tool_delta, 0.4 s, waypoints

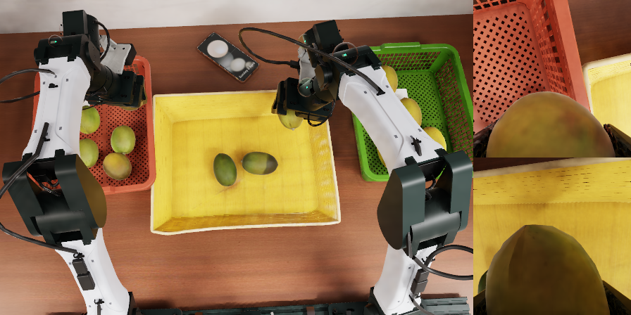R 102 766 389, -37 92 13, 93 37 -1, 61. L -248 766 423, 18 96 22, 98 -15 -15, 65. Camera 898, -1 94 35, 100 1 0

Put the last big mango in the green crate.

R526546465492507498496 L509432525525502511495
